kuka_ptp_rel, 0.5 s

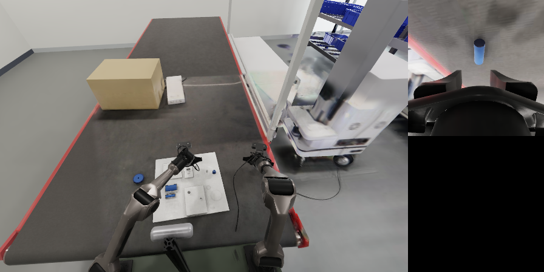R joints -9 116 -70 -46 16 48, 482 -415 59, 54 -26 -80, 31 94 -10, 40. L joints -39 143 -131 20 65 -48, 491 0 77, 48 6 -88, -7 100 3, 20. Camera -122 -68 925, 69 -4 -72, -8 -100 -2

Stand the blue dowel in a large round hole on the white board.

R: PTP_REL {A1 -0.21, A2 2.58, A3 1.36, A4 -11.75, A5 -2.53, A6 11.91}
R: GRIP(40.0)
L: PTP_REL {A1 -0.35, A2 0.47, A3 3.87, A4 0.95, A5 -3.89, A6 -2.12}
L: GRIP(0.0)
